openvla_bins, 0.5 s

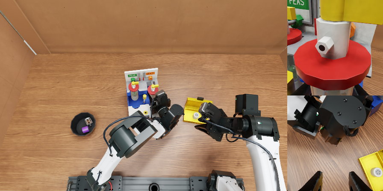R 221 110 710, -59 7 81, 50 -75 43, 32. L 48 -7 916, -42 -76 50, 90 -40 15, 38. Camera 923, -1 -46 -89

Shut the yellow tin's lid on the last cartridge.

128 128 128 128 128 128 86 128 128 128 127 128 128 75
